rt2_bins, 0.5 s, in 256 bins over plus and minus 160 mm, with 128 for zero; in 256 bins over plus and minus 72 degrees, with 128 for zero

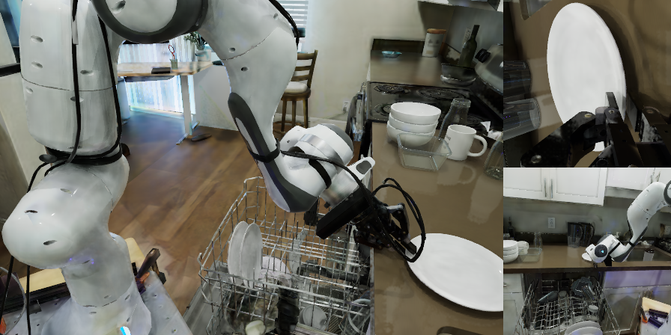R 536 -292 24, 36 -75 -55, -25 49 -83, 17. Camera -30 -507 493, 52 71 -48, 81 -59 1

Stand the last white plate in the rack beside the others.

0 128 128 128 128 129 128 205
